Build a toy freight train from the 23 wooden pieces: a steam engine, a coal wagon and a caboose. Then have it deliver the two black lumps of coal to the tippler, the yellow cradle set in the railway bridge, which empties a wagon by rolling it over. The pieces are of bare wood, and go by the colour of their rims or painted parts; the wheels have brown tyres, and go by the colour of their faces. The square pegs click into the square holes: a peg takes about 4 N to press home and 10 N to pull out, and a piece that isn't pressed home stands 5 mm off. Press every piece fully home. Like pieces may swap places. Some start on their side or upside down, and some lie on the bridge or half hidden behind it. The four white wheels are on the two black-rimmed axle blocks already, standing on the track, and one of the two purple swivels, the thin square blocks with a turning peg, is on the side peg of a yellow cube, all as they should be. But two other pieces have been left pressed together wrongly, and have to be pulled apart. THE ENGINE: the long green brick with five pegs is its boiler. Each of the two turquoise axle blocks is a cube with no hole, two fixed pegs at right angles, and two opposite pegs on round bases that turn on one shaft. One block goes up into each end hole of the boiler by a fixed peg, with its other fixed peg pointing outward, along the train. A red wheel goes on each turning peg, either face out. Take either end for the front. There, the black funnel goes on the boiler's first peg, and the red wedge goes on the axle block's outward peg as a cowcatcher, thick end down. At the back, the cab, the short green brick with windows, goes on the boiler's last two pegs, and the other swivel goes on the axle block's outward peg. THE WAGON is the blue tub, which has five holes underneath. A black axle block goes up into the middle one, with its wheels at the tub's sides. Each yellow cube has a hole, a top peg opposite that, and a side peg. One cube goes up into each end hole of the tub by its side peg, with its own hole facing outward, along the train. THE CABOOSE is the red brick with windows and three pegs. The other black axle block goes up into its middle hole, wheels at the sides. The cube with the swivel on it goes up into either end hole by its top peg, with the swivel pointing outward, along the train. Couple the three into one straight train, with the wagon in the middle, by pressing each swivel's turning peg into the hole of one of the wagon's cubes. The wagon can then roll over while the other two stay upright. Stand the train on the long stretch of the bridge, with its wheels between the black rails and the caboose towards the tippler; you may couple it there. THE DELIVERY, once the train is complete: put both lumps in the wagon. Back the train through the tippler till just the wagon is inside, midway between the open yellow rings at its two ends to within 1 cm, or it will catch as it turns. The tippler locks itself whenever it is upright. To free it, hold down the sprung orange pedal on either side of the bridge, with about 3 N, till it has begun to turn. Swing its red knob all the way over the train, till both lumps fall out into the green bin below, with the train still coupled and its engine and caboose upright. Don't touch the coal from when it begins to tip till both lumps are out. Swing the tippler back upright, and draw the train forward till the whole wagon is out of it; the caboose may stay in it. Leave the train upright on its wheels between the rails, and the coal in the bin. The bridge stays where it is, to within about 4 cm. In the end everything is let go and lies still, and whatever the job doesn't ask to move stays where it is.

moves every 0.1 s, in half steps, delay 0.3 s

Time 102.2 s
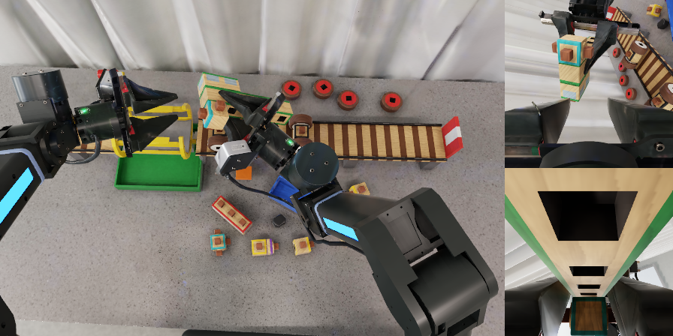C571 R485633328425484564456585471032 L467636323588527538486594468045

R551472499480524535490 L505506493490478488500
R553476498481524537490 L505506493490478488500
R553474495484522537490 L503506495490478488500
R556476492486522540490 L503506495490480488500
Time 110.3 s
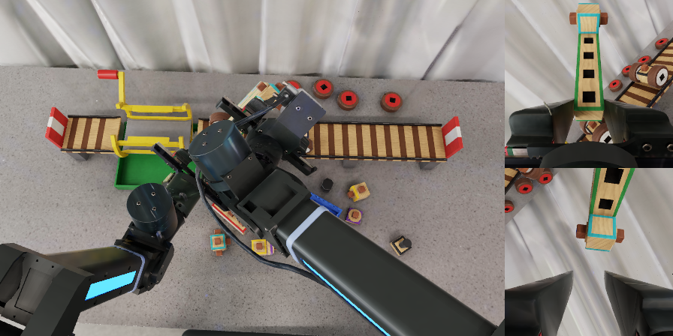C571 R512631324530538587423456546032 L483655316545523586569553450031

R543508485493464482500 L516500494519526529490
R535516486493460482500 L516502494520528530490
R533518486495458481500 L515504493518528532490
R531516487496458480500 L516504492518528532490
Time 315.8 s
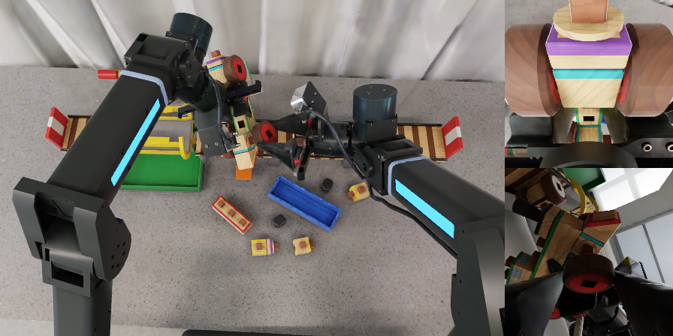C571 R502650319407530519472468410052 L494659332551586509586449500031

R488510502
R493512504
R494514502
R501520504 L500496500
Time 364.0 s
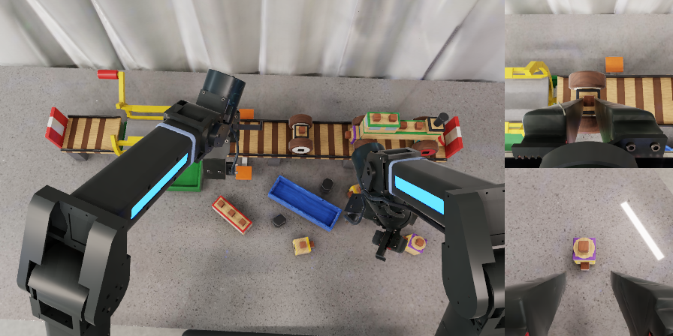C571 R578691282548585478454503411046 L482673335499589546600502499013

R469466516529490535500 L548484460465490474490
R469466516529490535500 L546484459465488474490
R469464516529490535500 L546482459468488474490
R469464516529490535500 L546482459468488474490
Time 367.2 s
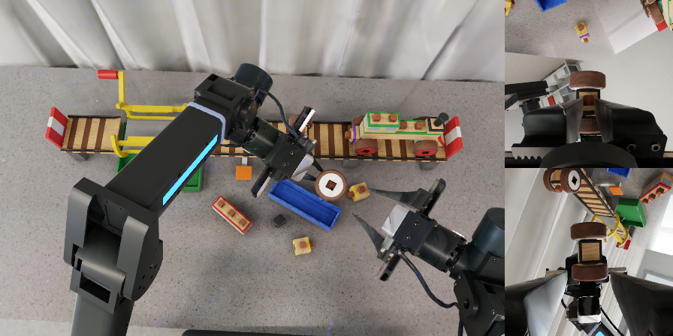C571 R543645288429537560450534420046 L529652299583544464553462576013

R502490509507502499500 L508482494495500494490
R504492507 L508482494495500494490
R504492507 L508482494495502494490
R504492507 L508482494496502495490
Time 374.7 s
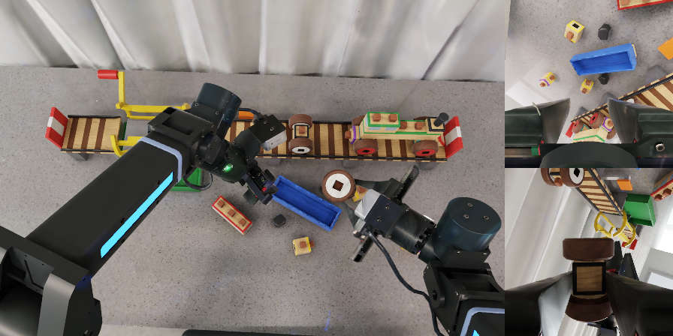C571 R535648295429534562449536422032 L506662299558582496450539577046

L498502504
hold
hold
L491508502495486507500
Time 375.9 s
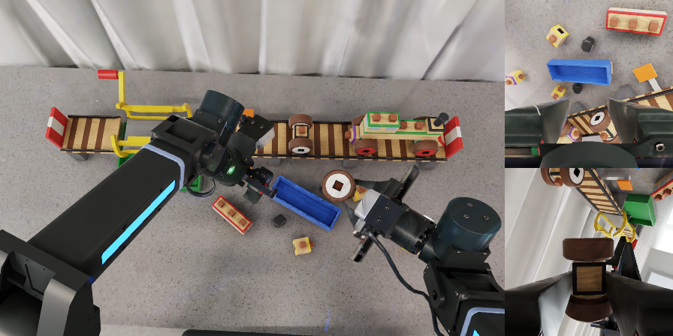C571 R535648295429534562449536422032 L501667300543590505425533557046

L477524498485458520500
L477524498485458520500
L477522498487458519500
L476520499487458519500
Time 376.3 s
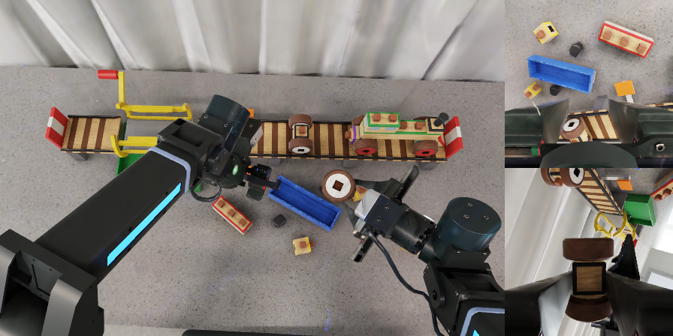C571 R535648295429534562449536422032 L497670300531595507410527534046

L474520500487458519500
L476520499487458521500
L475520498488458520500
L475520498493458519500
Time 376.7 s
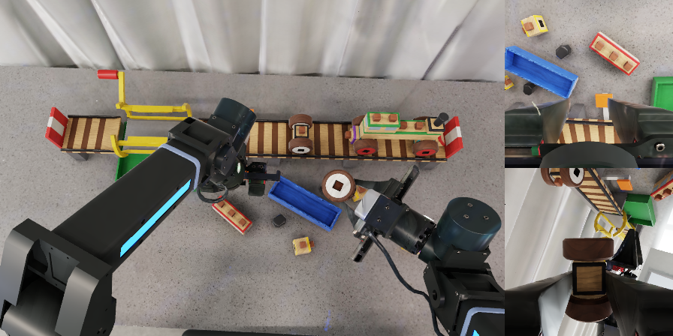C571 R535648295429534562449536422032 L493674300519598506402518509046

L473520499496456517500
L473522502503456516500
L473522502507456515500
L471524503510456515500
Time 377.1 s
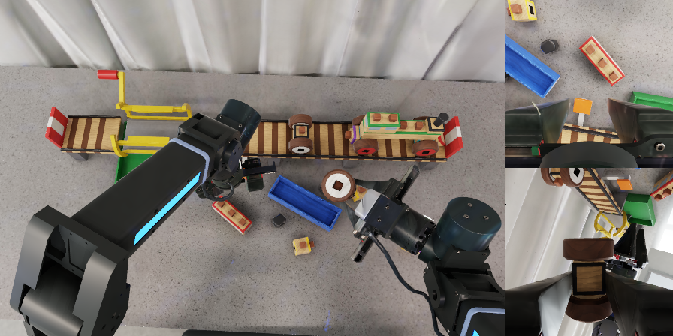C571 R535648295429534562449536422032 L489678300507600503402507484046

L473522505513456513500
L473520505513456513500
L474518506513458513500
L475514508513460513500
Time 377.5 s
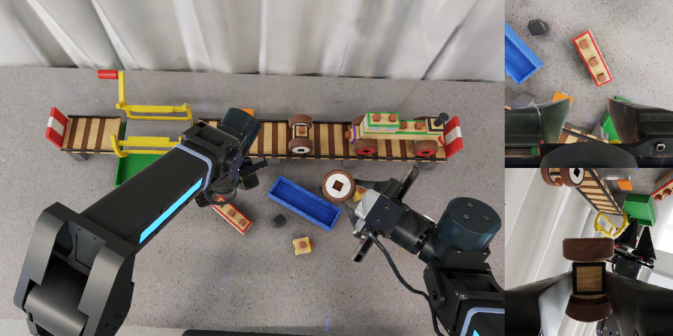C571 R535648295429534562449536422032 L485682301498600507409501459046

L474516503512462511500
L477520501509466511500
L477520501509472511500
L483514498505482509500
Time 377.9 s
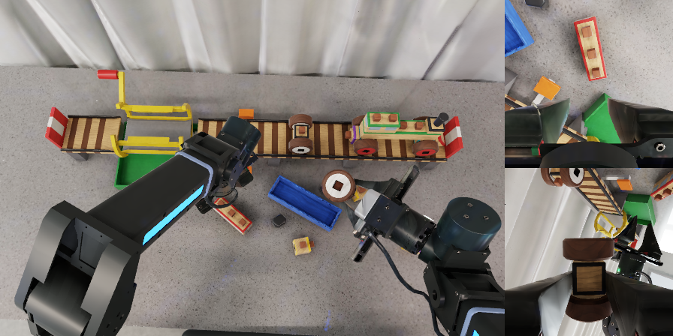C571 R535648295429534562449536422032 L482685302490599513421500438046

L486512499504490507500
L487514500502492506500
L487518500502492506500
L487518500501492507500
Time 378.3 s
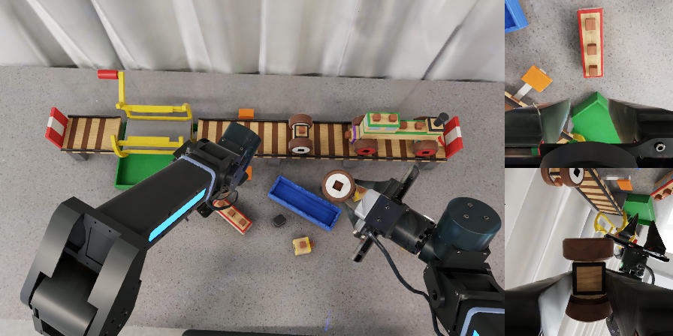C571 R535648295429534562449536422032 L479688302484598515431500428046

L484516500501494507500
L487510500502496506500
L488504502501496504500
L489502499499496506500
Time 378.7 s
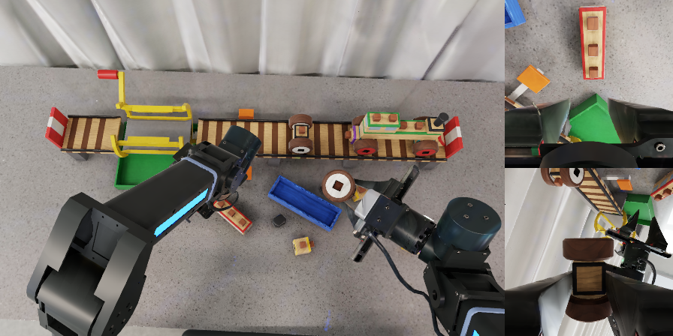C571 R535648295429534562449536422032 L479691303483597516433500426046

L489502496499498506500
L492500499
L492500499
L493500498
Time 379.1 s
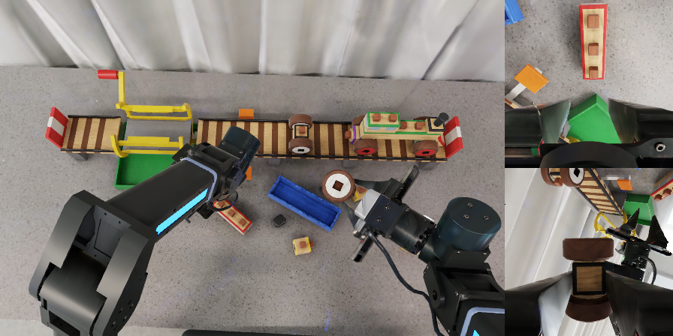C571 R535648295429534562449536422032 L478692303483597516434501425046

L496500498
hold
hold
hold
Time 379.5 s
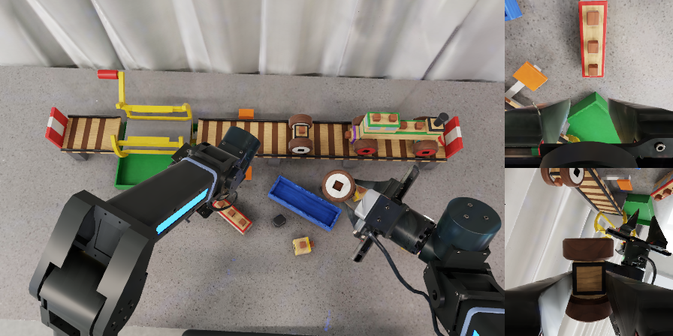C571 R535648295429534562449536422032 L478692303481597517434500425046

hold
L516512484
L531522469
L542526460
L540524464500498497500
L523532481
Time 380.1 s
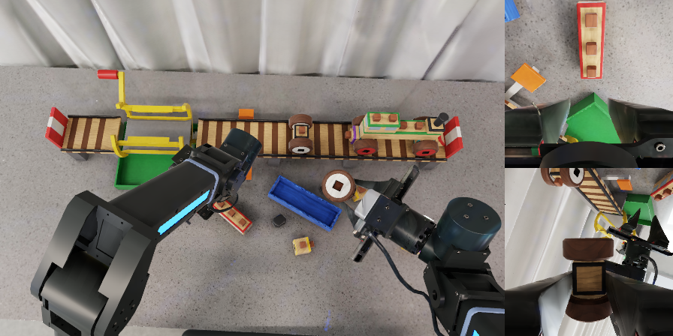C571 R535648295429534562449536422032 L479693301480597516434499425046

L509538492
L503536497
L504522502
L503518503
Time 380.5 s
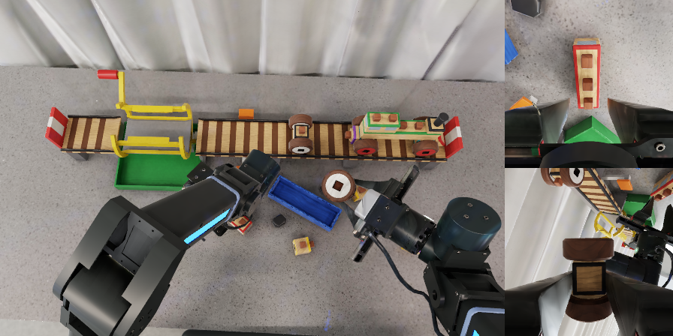C571 R535648295429534562449536422032 L484698295480597516434499425046

L500516503
L500518503
L498516504
L497516503
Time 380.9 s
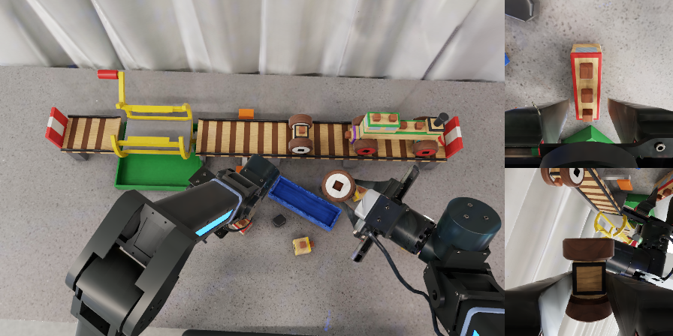C571 R535648295429534562449536422032 L484703295480597516434499424046

L498516504
L497512503
L498506501
hold
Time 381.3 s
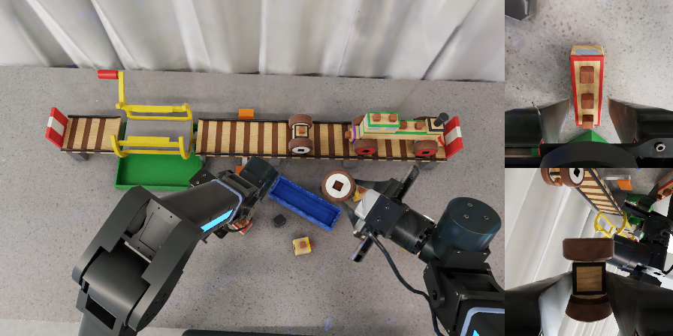C571 R535648295429534562449536422032 L484706296480597516435499424046

L500502500500500500460
L500502500500500500460
L500502500500500500467
L500502500500500500469
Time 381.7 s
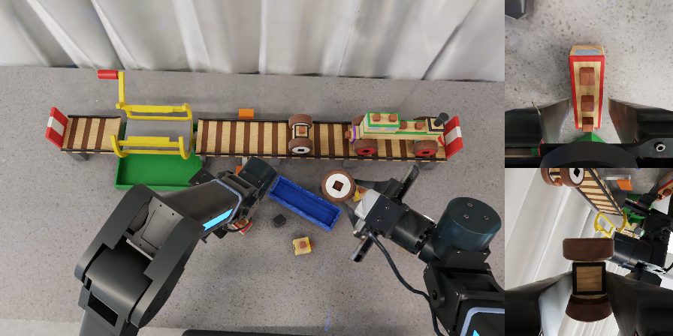C571 R535648295429534562449536422032 L484707296480597516435499424046

L500500500500500500469
L500500500500500500469
hold
hold
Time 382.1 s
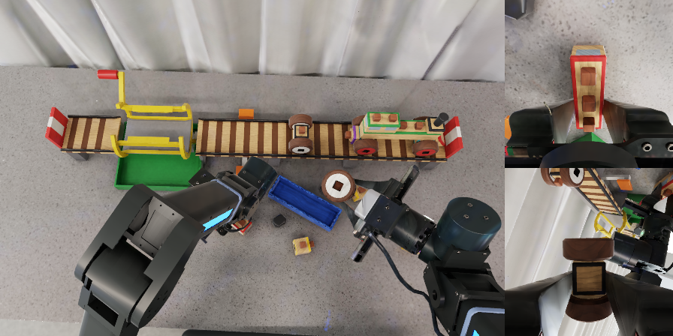C571 R535648295429534562449536422032 L484707296480597516435499424031

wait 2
R494496508503492497490 L501480502
R487492516505482496490 L501458502500500497490
R484490516505478493490 L508442506502504490490
R486494512503480495490 L513438510503506485490
R488496507502482493490 L519448510505512478490
R488498507501482494490 L524452514507516471490
R489498506502484496490 L531450521512522464490
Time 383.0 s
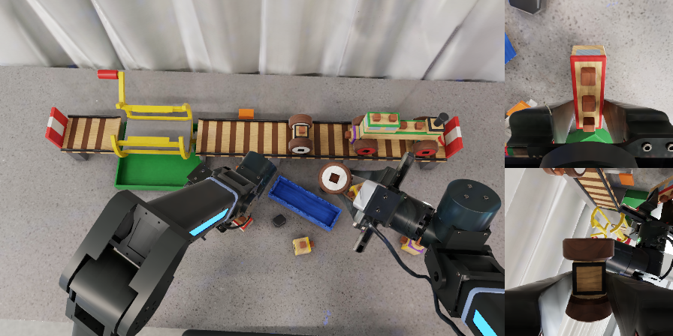C571 R533646298424533556457539419032 L484700297484597518434503425031

R488500505502484496490 L534444529518524462490
R490498503502486496490 L533440527521526462490
R491496505502486496490 L533436524522526464490
R491498505500486497490 L530430524524528467490
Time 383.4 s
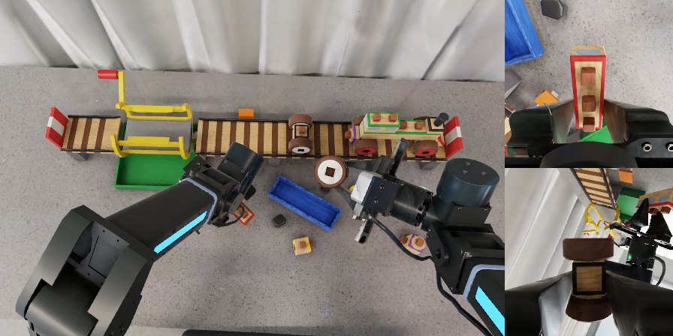C571 R531645301420535549466542416031 L487692299502597523429517432031

R490500503500486497490 L530428524528528469490
R490500500500486497490 L528424521530528470490
R491498502500488497490 L525422518531530472490
R491498502502488499490 L524420516534530472490
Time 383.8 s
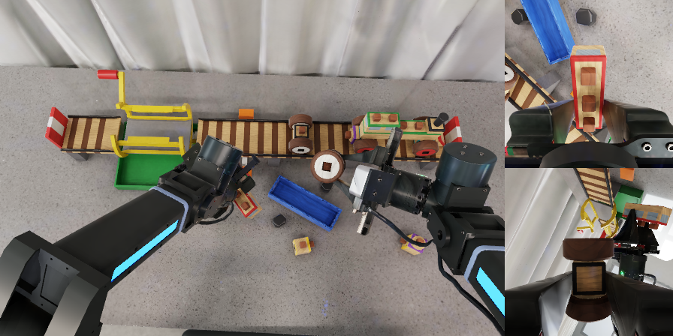C571 R529643303417536544474545414031 L491682302525591532426540446031

R491500502502488499490 L521418513535528473490
R491500502499488498490 L526418515537526472490
R491498502499488498490 L529418520537526472490
R492498499499488498490 L537424532536522468490
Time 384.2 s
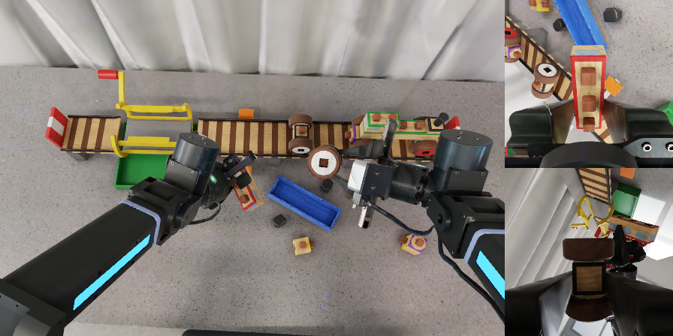C571 R528642304415537539481547414031 L493670304544580541427559465031

R492498499499488498490 L542426538532520463490
R492498499499488498490 L546428543529520460490
R492500499500488500490 L544430541528520459490
R492500499500490500490 L542424538531522459490
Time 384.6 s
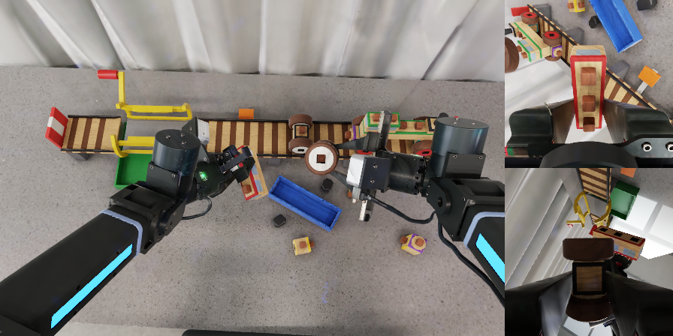C571 R527642306414537534486548413031 L497660307559565547433573484031

R492500499499490498490 L538422533531524459490
R492496499499488498490 L532422526532526463490
R492498499499488498490 L528424518533528465490
R493500498500490500490 L522430505533530468490
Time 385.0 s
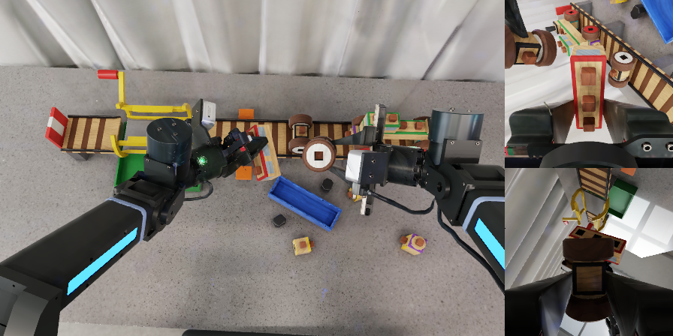C571 R526641307412538529493549413031 L504652315578540548453588502031

R492500499498490501490 L516436497533532470490
R492498499498488501490 L509444490534532475490
R489496499497488500490 L507450484533532478490
R487498497497488500490 L502460477533532483490
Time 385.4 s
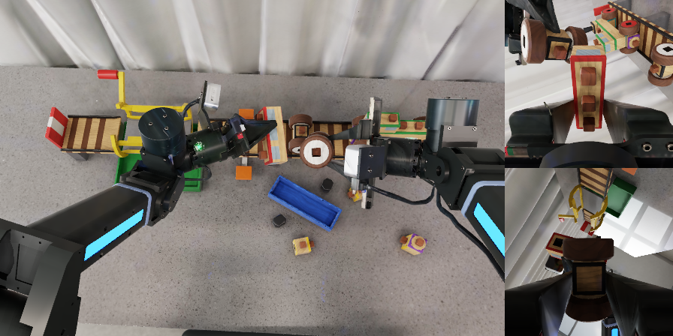C571 R524640308411539525498551414031 L508643319590517540473594522031

R486498499497490500490 L500466474531530487490
R489500496497492500490 L499474480522520492490
R488500495 L499480483516516494490
R486502496 L498484486516514497490
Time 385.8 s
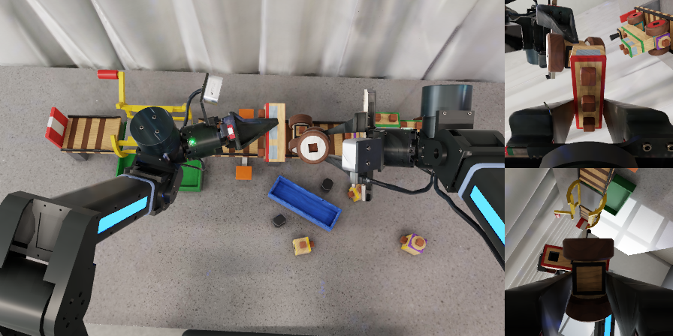C571 R523639310411540520504551414031 L508638317597500526489591539031

R483502498498496501490 L497488484516514497490
R484502500 L497488484516514497490
R490502500 L497488487513512497490
R494502499 L498488491512508498490
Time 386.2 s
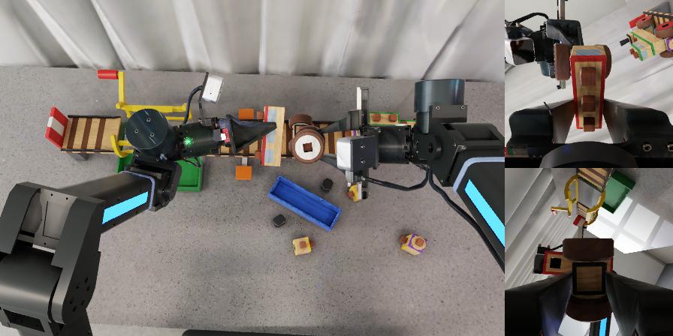C571 R521638310410540517507552415031 L508637316598496519495589546031

R499504498 L499488493507504499490
R500504497 L501490494507504499490
R500506497 L501490494507504499490
R500506497 L501490494507504499490
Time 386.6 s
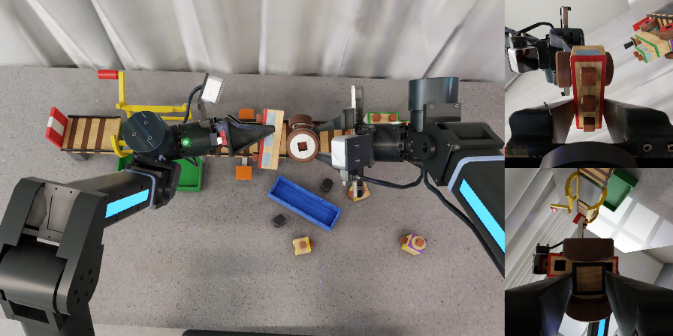C571 R519638310410540516508553415031 L507637314599494514498587550031

R500504497 L502492496
R500504497 L500494497
L500496500
hold
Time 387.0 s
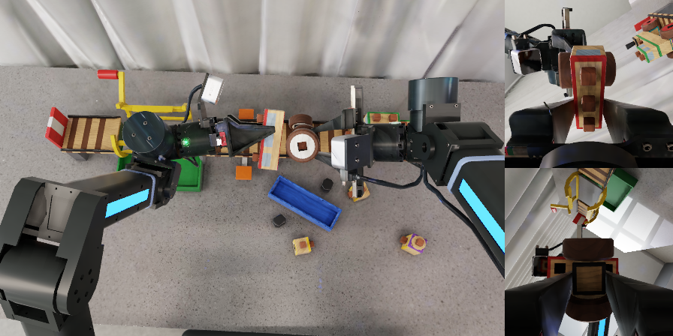C571 R519638310410540516508552415031 L507636314599493512499586552031

hold
hold
hold
R491500502
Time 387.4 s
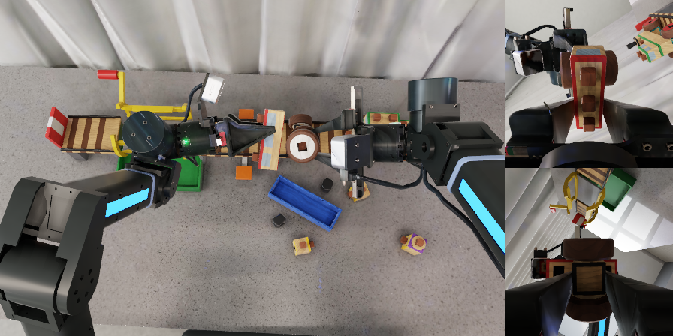C571 R519638310410540516508551415031 L507636314599493512500585553031

R483498504497500500490 L500498500
R481498505
R487496506
R492494506
R492494506
R494488508 L503502497
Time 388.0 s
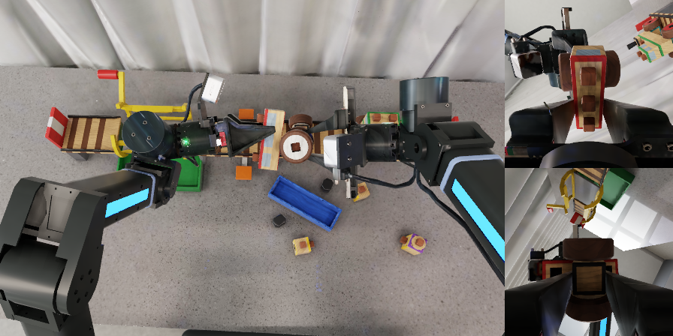C571 R516639310410541515508549413031 L507636314599493512500585553031

R494482508506498501490 L503504495498502501490
R494480505505498503490 L505506493
R495478504504496505490 L504508492497504503490
R497480503504496505490 L504510492
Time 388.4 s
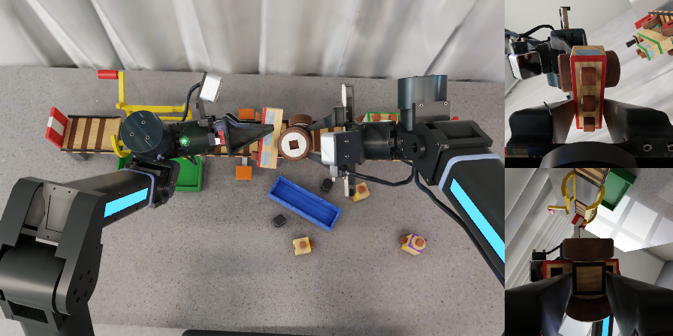C571 R515638311410541516507549413031 L507636314599493513499585553031

R497484500505496506490 L504510492
R496486501507498505490 L504510492
R494486502507498505490 L502510493
R494488502507500512490 L501508494
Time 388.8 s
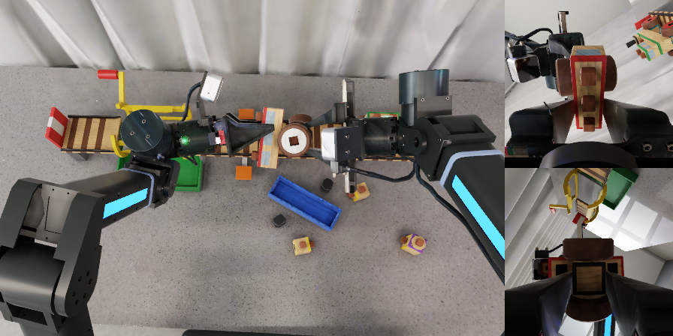C571 R515637311410541515508549413031 L507636314599493513499585552031

R493492501508502519490 L501508494
R493496501507506530490 L502504496
R493500501507508536490 L502500499502500499490
R490498503506508529490 L503496500
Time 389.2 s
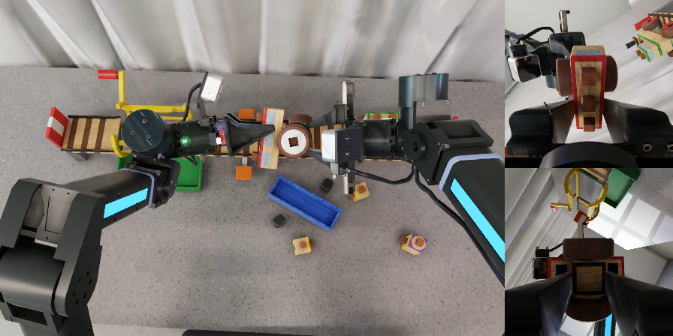C571 R515637311409538516505549413031 L507636314599494512499585552031

R490496503507506520490 L504492502
R483494501510500515490 L509494498502500499490
R477494498513494513490 L514494491502504499490
R475492495511490501490 L518494487
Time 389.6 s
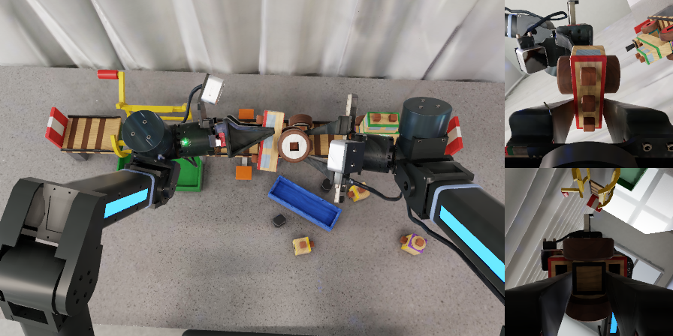C571 R514639310404520522491550414031 L507637313599494512499586552031

R475490492511488494490 L524496482500508500490
R473492489508490491490 L527496480499510498490
R474492485498496494490 L531496477499510498490
R472490482489500496490 L532496473500512500490
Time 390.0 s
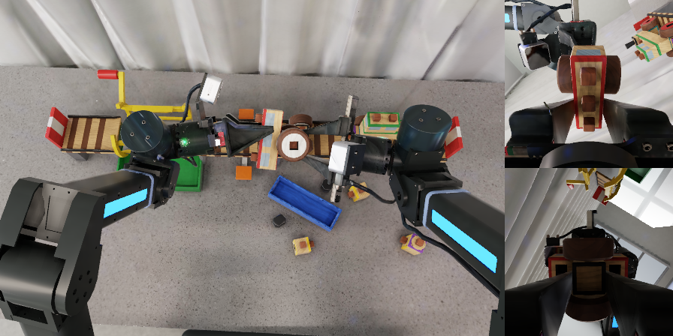C571 R514639311403514522488552415031 L507636314599494512499585553031

R472494482491500505490 L532498476500512500490
R473496483495498512490 L531500477500510500490
R473492486505490509490 L531496477503510500490
R474490488510484502490 L531496477504510499490
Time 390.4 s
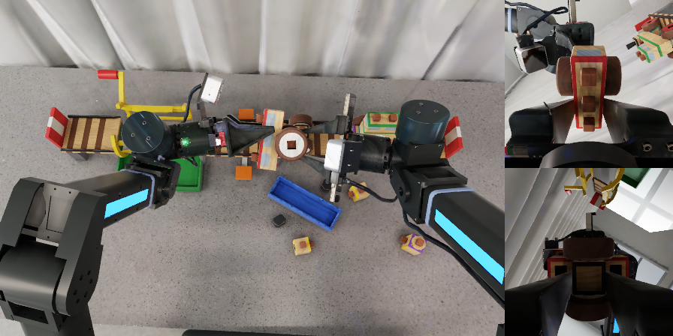C571 R513638311405519523489550414032 L507636314599494512499586551031

R474490485507484499490 L529496476504510499490
R475492482507486499490 L531496474503512500490
R473494480504488502490 L531498472501514502490
R473494480504488502490 L531498472501514502490
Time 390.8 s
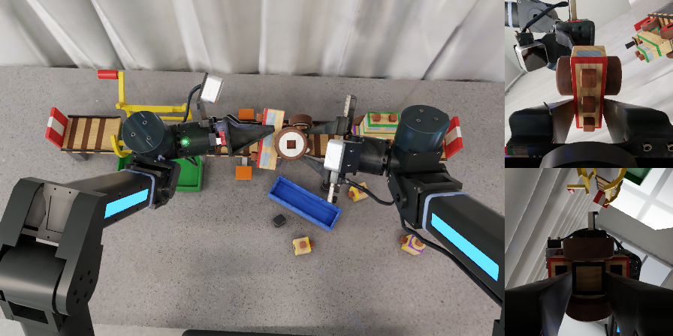C571 R513639311404517524487550414031 L507636314599493513499586551031

R473492480505488503490 L531498472503514500490
R473492480505486503490 L531498472503514500490
R473492480507486502490 L531496472503514500490
R473492480504486502490 L531496472503514500490
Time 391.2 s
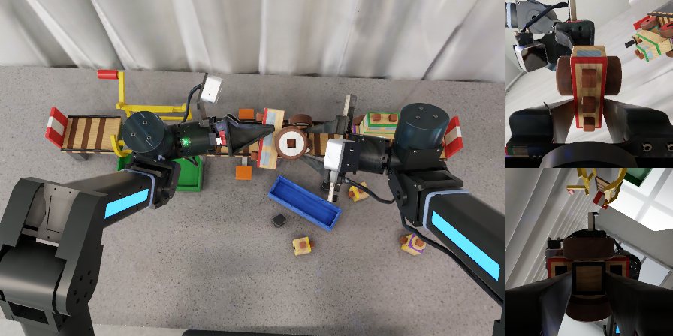C571 R513639311404517524487550414031 L507636314599493514499586551031

R473492480504488502490 L531498472503514500490
R473492480504488502490 L531498472503514500490
R473492480505488503490 L531496472503514500490
R483494486507490502490 L522498479501510502490
